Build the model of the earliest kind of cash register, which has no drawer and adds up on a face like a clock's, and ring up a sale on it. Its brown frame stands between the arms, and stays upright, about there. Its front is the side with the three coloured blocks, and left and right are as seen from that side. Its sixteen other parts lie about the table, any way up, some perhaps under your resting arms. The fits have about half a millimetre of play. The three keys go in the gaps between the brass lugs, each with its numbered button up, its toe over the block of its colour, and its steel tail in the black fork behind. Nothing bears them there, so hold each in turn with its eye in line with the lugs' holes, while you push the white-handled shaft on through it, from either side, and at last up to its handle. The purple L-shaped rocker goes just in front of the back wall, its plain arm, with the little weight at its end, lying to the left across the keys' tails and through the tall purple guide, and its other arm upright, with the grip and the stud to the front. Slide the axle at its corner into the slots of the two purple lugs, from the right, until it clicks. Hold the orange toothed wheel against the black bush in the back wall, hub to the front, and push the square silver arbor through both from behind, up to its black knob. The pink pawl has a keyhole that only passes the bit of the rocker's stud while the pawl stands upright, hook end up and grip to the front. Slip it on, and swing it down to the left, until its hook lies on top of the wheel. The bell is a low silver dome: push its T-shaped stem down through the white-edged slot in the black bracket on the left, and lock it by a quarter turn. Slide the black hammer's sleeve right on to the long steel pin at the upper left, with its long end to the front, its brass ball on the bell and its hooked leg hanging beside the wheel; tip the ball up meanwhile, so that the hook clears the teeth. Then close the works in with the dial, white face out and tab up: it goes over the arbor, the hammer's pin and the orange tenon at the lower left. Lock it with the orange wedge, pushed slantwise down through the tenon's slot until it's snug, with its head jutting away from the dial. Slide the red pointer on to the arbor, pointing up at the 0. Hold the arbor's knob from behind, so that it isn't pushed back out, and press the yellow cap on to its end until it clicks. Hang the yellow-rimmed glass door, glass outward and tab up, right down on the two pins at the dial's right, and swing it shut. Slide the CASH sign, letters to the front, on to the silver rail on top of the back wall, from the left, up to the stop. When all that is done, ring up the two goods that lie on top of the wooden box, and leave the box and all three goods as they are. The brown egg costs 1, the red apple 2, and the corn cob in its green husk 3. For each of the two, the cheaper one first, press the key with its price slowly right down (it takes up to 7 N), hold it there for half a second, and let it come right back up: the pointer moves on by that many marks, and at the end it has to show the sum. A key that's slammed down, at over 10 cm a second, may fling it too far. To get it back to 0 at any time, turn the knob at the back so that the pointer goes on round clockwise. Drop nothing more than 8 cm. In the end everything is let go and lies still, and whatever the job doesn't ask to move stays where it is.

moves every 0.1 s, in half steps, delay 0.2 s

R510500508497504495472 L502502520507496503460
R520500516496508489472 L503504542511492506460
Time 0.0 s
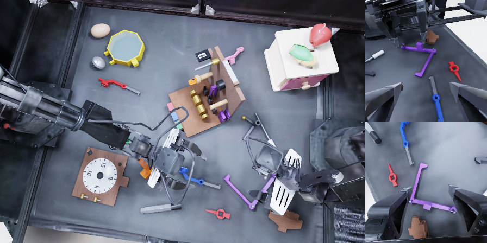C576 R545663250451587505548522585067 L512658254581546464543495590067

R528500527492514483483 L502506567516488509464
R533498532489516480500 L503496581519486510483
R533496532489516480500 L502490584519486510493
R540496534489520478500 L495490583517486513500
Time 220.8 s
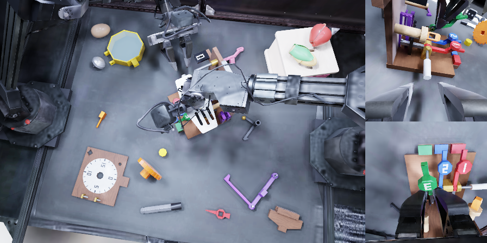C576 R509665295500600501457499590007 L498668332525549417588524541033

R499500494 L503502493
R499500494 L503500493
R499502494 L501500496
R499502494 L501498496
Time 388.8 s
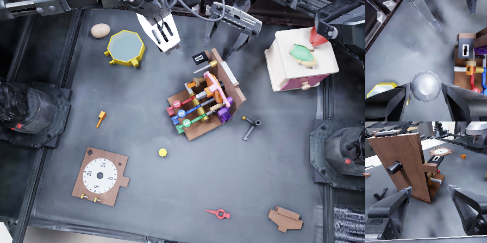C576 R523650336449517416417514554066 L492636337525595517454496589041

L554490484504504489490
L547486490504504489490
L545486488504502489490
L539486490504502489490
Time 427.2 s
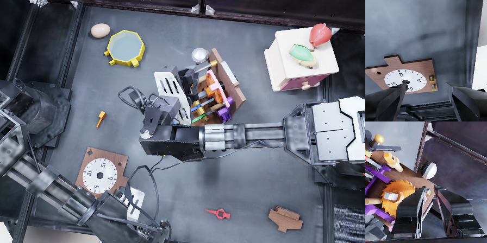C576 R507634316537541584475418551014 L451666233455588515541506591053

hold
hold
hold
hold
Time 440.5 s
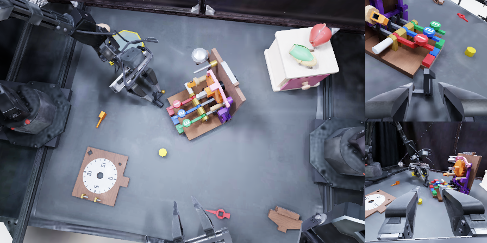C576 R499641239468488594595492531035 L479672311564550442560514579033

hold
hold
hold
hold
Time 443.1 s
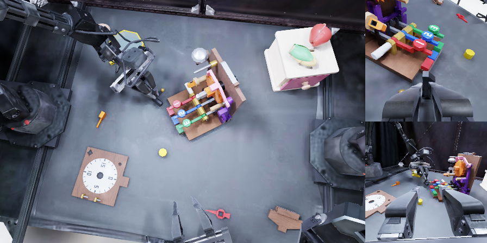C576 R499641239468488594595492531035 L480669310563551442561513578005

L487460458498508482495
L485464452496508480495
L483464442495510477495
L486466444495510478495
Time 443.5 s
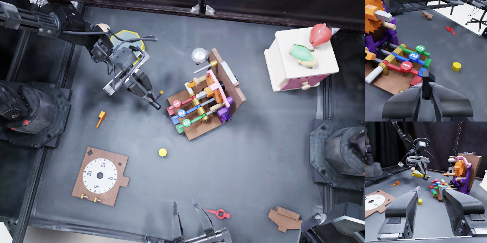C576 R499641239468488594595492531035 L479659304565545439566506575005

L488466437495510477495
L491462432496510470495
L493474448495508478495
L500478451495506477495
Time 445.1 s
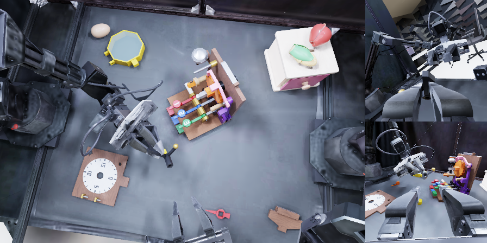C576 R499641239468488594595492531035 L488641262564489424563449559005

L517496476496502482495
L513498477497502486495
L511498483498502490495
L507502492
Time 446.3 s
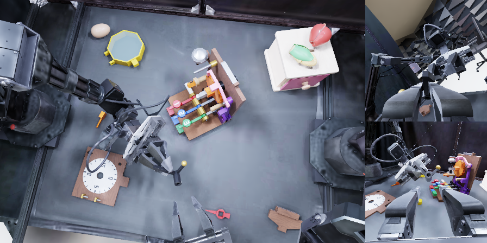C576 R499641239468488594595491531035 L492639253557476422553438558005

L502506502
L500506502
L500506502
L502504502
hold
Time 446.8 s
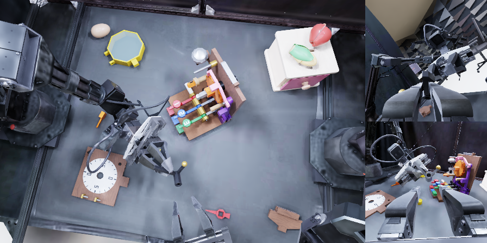C576 R499641239468488594595491531035 L493639252557475422552438558005

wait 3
R498500509
R495496515
R492498530502500500500
R489492535
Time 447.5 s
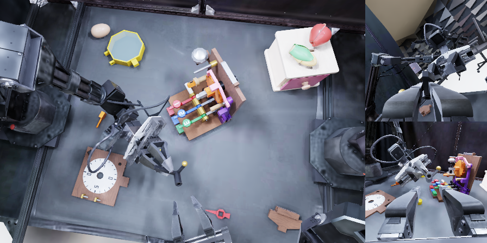C576 R499642240468488594595491531035 L493639253557475422553438558005

R491488533501502504500
R493482526
R496482521
R496482517
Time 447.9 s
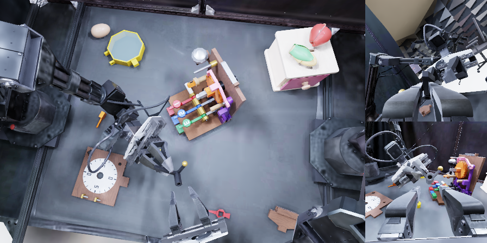C576 R497643245469486594595489530035 L493639253557475422552438558005

R497482513
R497482513
R497484515
R497484515
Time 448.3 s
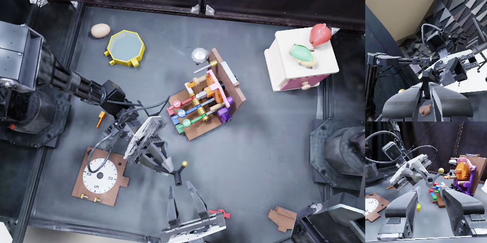C576 R497642248469486594595489530035 L493639253557475422552438558005

R495484515
R498482509
R499484504
R502486500
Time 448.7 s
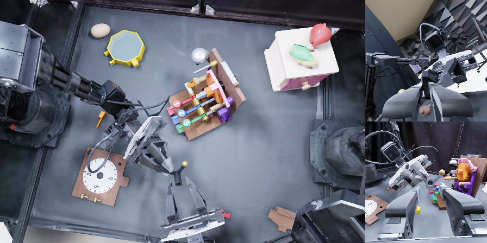C576 R496642250469486594595489530035 L493639253557475422552438558005

R502486500
R500484500
R500486502
R500490500
R502492500
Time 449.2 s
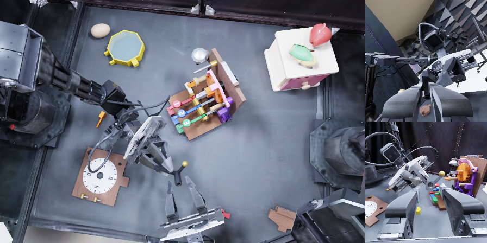C576 R496641251469486594595490530035 L493639253557475422552438558005

R500496502
hold
hold
hold
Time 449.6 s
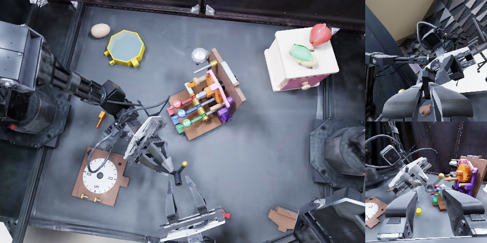C576 R496640251469486594595491530035 L493639253557475422552438558005

R500500500502500500472
R500500500502500500472
R500500500500500500484
R502502500502500500492
R502500500500500500492
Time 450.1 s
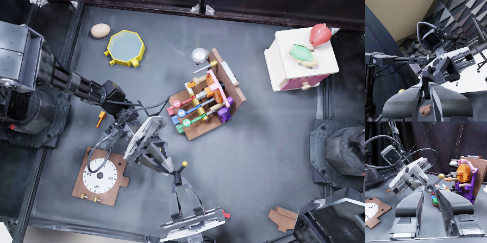C576 R496640251469486594595491530016 L493639253557475422552438558005

R500502500500500500492
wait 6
L498500500500502500514
L500500500500500500514
L500500502500500500510
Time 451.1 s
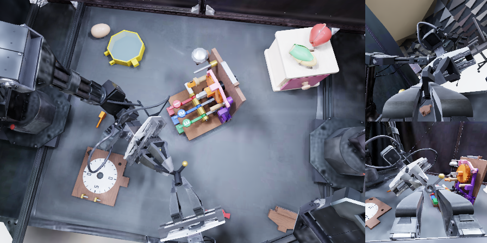C576 R496640251469486594595491530016 L493639253557475422552438558006

hold
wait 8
L494504510
L488506519
L477514536
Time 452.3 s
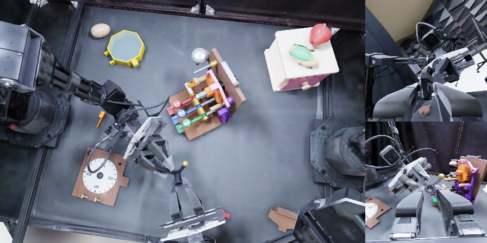C576 R496640251469486594595491530016 L492639252557475421553438558017

L467520544
L466522540
L470522531
L472512522508488510500
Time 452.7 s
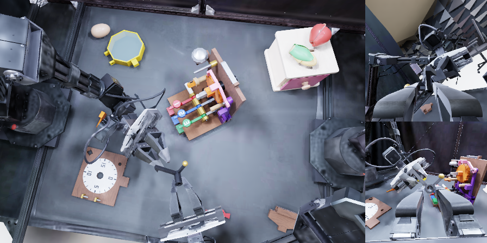C576 R496640251469486594595491530016 L489640258557474422552437558017

L473506518516476517500
L475494518522468518500
L473492518525466519500
L470494515525466519500
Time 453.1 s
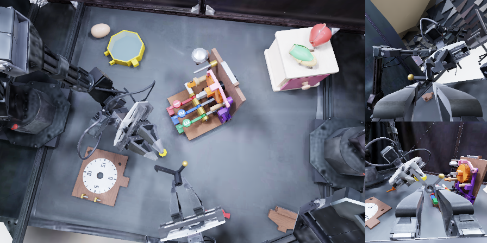C576 R496640251469486594595491530016 L486641263565482426550437559017

L470496515523466520500
L480500512520472516500
L490502512519476512500
L496502511519478510500
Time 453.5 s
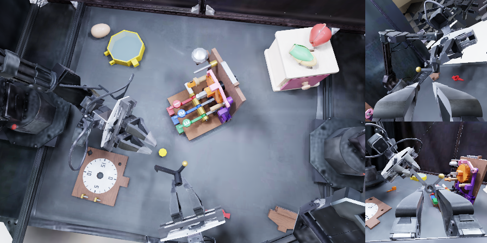C576 R496640251469486594595491530016 L483639267580499440544433560017

L498502511516478509500
L496502517517476515500
L491502526518470519500
L484504530514470526500
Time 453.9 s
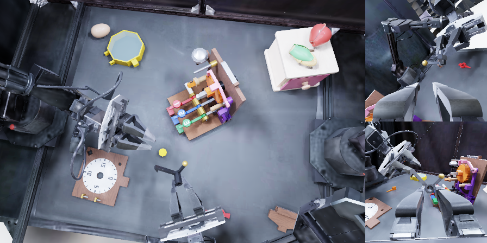C576 R496640251469486594595491530016 L483637270588509453538428558017

L477510527509474531500
R499496516497502484490 L471512529504478536500
R501496534493504469490 L471512529502480536500
R502492549489504459490 L471506529500480537500
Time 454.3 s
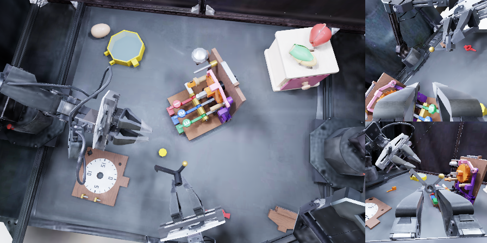C576 R496640251469487594595490530016 L481637275592524470538429559017

R502492557489506457490 L473498528497480535500
R504494556489506457490 L473494528495482534500
R506494554489506457490 L476494530490486531500
R506494536492502473490 L486496521494490520500
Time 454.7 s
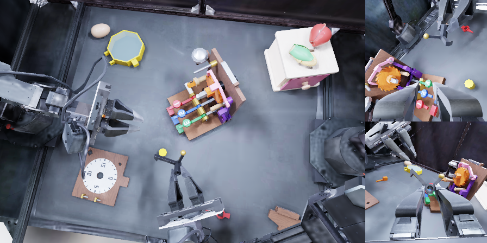C576 R495640258470499595591469529016 L475637282588544481545437563017

R504496520496500489490 L496496509500490510500
R505496523496502482490 L487492515503486514500
R506496536493504467490 L474486530505482523500
R507492550491504459490 L455478547508478529500
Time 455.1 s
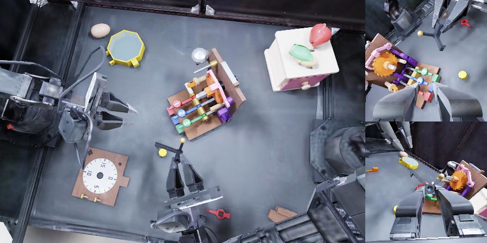C576 R496640264472507596585456528016 L472637286583553484547447571017

R506492558489506459490 L444476553505474532500
R505494540493504475490 L462484533503482522500
R505496534493504477490 L459486529500482520500
R505494534492504471490 L450482531497480525500
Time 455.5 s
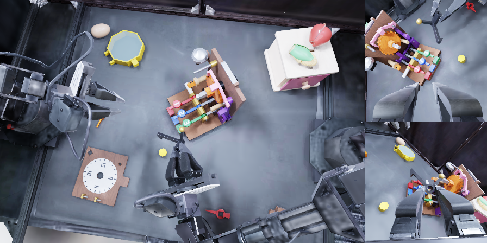C576 R496639271478518596574439528016 L464634293575566496545453576017

R502492530493504475490 L455482528496484521500
R500488539491504475490 L460484525498484517500
R501488543489504470490 L461488521499486516500
R502488547488506464490 L476490513501492512500
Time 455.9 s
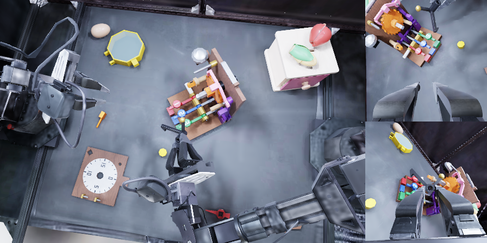C576 R497640277484524596562427529016 L455631298567574502541460582017

R501488551488506462490 L491496504502498508500
R501486553488506462490
R503488551488506464490 L504500501
R502488549488508464490 L506498499
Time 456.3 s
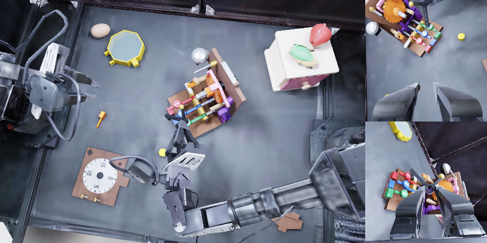C576 R497639285493533594543416532016 L451630300563578505539463584017

R502492549490508461490 L506498501
R501496551490506461490 L504502499
R500502549489506459490
R501500551489506459490
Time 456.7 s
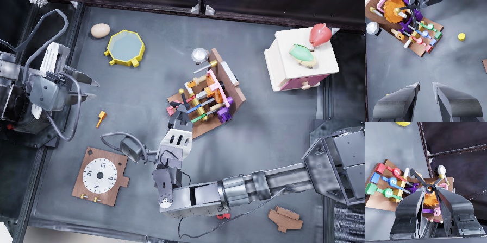C576 R498636293506539592522410537016 L451629300562578506539463584017

R500500549491506459490
R500504531494504475490
R500502529493504479490
R500502527493504477490
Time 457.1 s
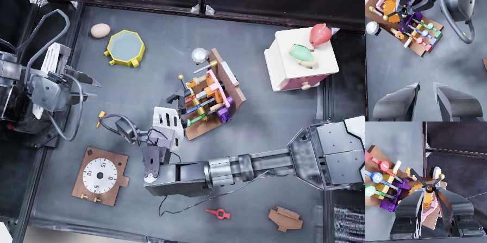C576 R499635302519541589501409542016 L451629300562578506539463584017

R500502529494504475490
R501504522497504484490
R500504520497504486490
R498502517497502488490
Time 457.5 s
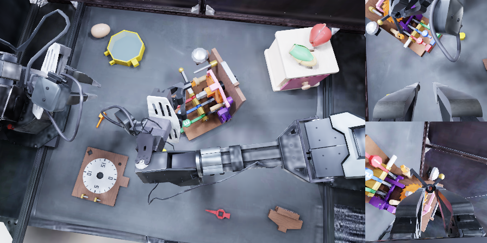C576 R499635306527541587489411545016 L451630300562578506539463584017

R498500517497502486490
R500500518497502488490
R498502519499502488490
R498500519499502488490
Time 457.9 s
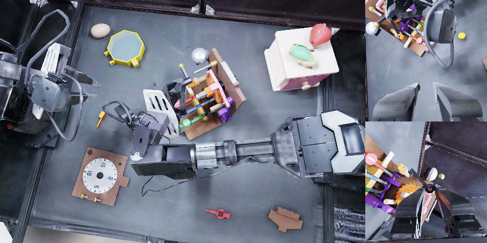C576 R500635308531541586482414547016 L451630300562578506539463584017

R497502515498500492490
R498500511
R497502507
R499502504
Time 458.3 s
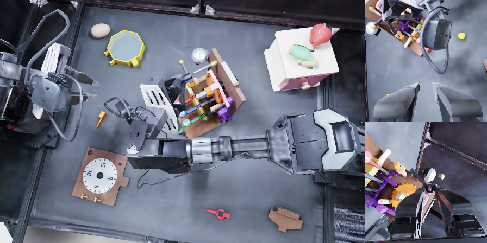C576 R500634311534539585477416548016 L451630300562578506539463584017

R498504502
hold
hold
hold
hold
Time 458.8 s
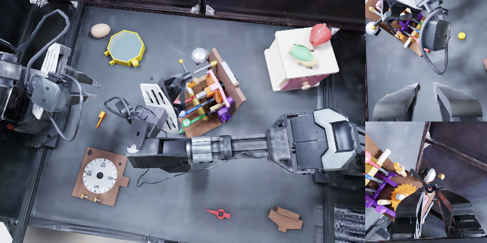C576 R500634311534540585477416548016 L451630300562578506539463584017

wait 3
R505504505
R512502508500502498490
R514500507
R514494507
R511488506
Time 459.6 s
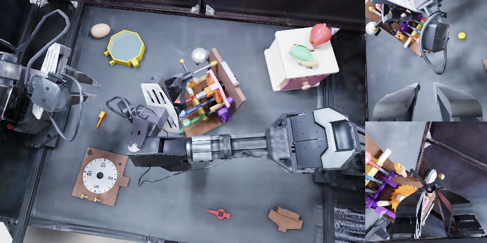C576 R500636312535539585475416549016 L451630300562578506539463584017

R511484504
R513484505
R514482507
R514480509
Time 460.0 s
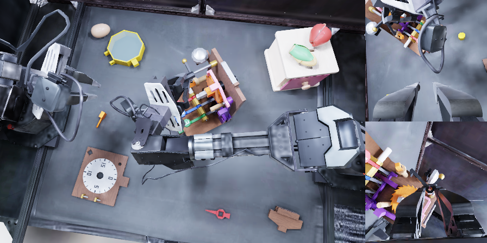C576 R502637313535539585475416549016 L451630300562578506539463584017

R514480509
R514480509
R514480507
R511480504
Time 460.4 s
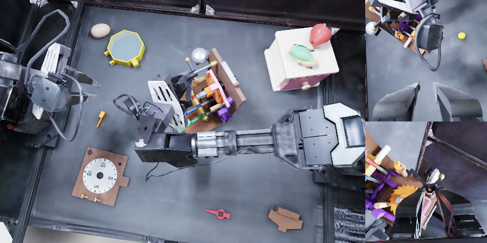C576 R504638314535539585474417549016 L451630300562578506539463584017

R507480503
R504480501
R504478501
R504480501
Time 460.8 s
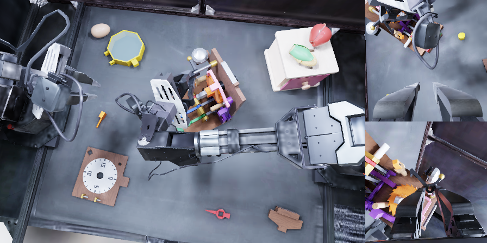C576 R505638314535539585474417549016 L451630300562578506539463584017

R504482501
R502482502
R502482502
R502484500
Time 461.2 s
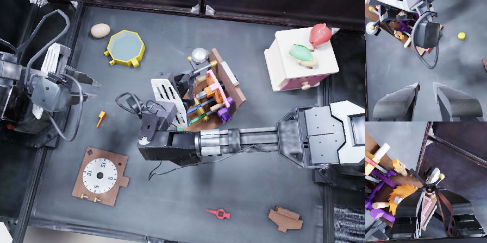C576 R505638314535540585475417550016 L451630300562578506539463584017

R502484502
R502486500
R500486502
R500486502
R500488502
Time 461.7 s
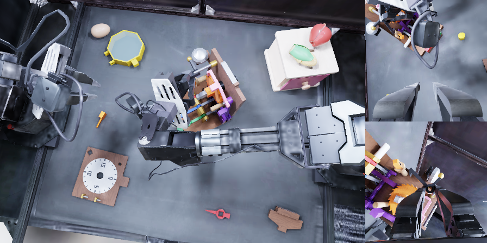C576 R505637314535541584476417550015 L451630300562578506539463584017

R500488502
R500488502
R500492502
R500492502
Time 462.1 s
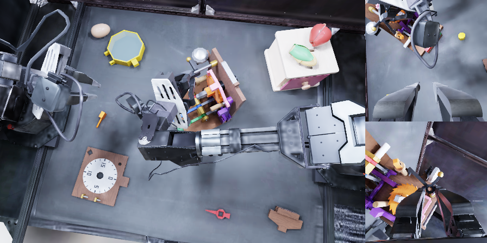C576 R505637314535541584476417550015 L451629300562578506539463584017

R498490502
R498492502
R498492500
R498492502
R498492502
R498492502
R498494502
R498492502
R498492502
R500494502
R500492502
R498492502
R500494502
R496494499
R489496496
R489496498
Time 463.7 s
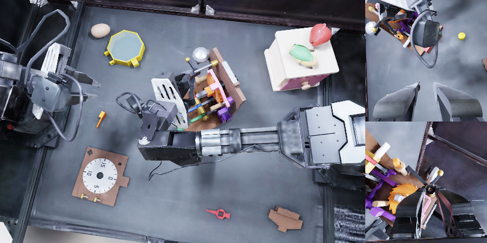C576 R505637314536540584476417550015 L451629300562578506539463584017

R489502494
R490530484495500495490
R479592478486498483490
R474610475484498481490
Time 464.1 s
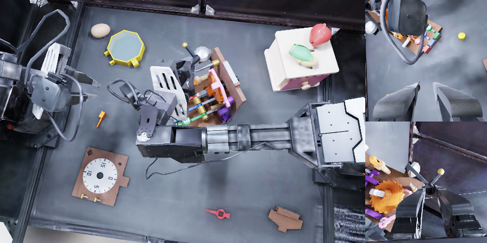C576 R505623316533536587483411543015 L451629300562578506539463584017

R476618474481498480490
R478624476481496478490
R480624474483496477490
R480626476483496479490
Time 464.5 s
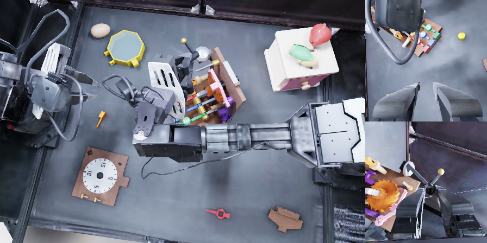C576 R504620316533536587485410542015 L451629300562578506539463584017

R480626474481496478490
R480626476481496480490
R483608477486496481490
R490582482489496486490
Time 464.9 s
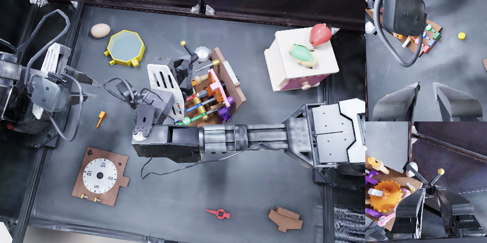C576 R503624316534537587483412544015 L451629300562578506539463584017

R496554489494498489490
R501534496496500493490
R502518500
R502510502
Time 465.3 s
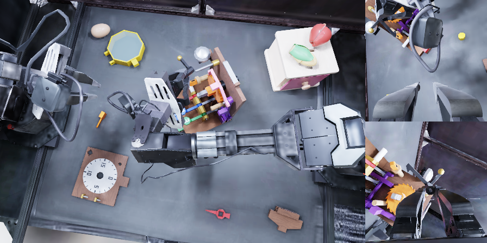C576 R502634313534539585477415548015 L451629300562578506539463584017

R502504502
hold
hold
hold
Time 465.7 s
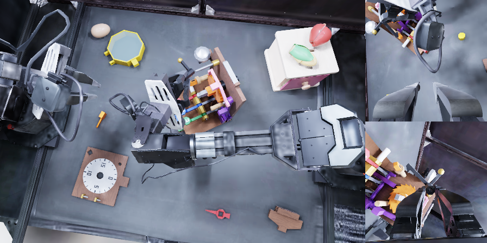C576 R502635313535539585476416549015 L451629300562578506539463584017

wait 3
R492492500505496505490 L501510516490498512510
R481486496508492509490 L504520530481494527510
R476478493511488512490 L516520544469490527506
R473474487513486512490 L525514540461494521500
R472472484513486514490 L541502536458500505500
